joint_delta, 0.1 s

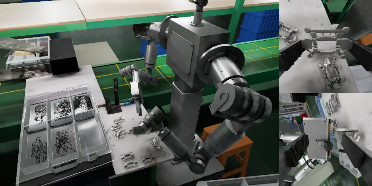R joints 108 -99 -104 -104 28 85 66, 285 50 195, 19 82 -54, -36 -46 -81, 57. L joints 69 91 -60 -103 -50 108 35, 225 105 76, -38 -56 -74, -92 32 24, 80. Camera 608 947 985, -28 -78 -56, -94 34 0

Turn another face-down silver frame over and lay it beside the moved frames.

R500500500500500500500501 L440513598503604615388488
